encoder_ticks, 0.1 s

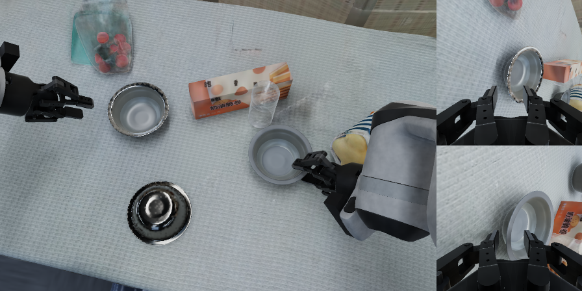R joints 15 20 -7 -139 98 142 77, 488 -105 51, 28 62 -73, 30 67 68, 36. L joints 17 16 12 -135 -66 128 6, 484 376 100, 35 -59 -73, 37 -63 68, 36. Camera 206 4 785, 37 10 -92, 26 -96 0
2215,2274,1972,468,3160,3669,2929,36,2246,2233,2183,514,1292,3503,2121,36

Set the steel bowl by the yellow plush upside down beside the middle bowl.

2215,2274,1972,468,3160,3669,2929,0,2246,2233,2183,514,1292,3503,2121,36
